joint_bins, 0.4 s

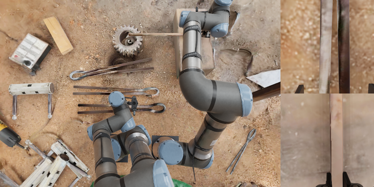R joints -96 -123 -75 -72 90 -96, 683 -359 170, 0 0 -100, 100 -2 0, 18. L joints -65 -70 -160 -40 90 113, 241 116 33, 0 0 -100, -100 -4 1, 87. Camera 77 -3 1245, 21 1 -98, 3 -100 0

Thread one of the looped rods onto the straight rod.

128 128 128 128 128 128 0 128 128 128 128 128 128 254
